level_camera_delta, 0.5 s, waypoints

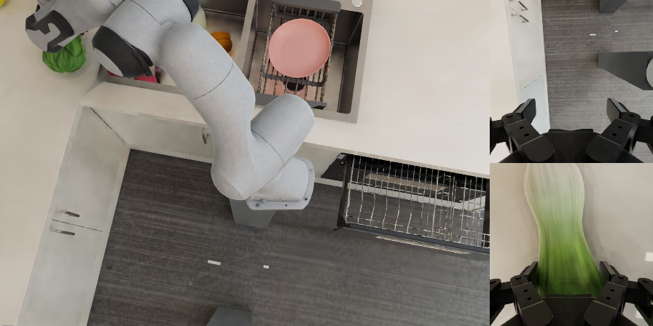R -527 1261 688, -20 98 6, 97 21 -15, 70. L -380 964 -183, 0 100 1, 98 1 -20, 85. Camera 1498, 0 98 22, 100 0 0

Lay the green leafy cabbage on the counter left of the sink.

R498500500501500499514
